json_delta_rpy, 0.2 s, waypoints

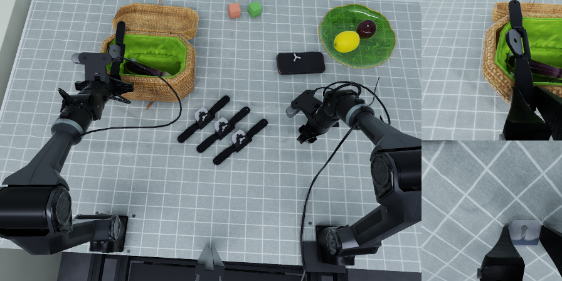R 309 -253 14, 1 0 -100, 69 -73 0, 44. L 395 320 131, 70 3 -72, 3 -100 -1, 24. Camera -4 32 878, 30 1 -95, 5 -100 0

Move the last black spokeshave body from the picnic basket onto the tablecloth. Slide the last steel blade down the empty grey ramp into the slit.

{"right": {"position": {"x": -0.5, "y": -1.4, "z": -3.9}, "grip": 0.39}, "left": {"position": {"x": -0.1, "y": 0.2, "z": 8.5}, "grip": 0.01}}
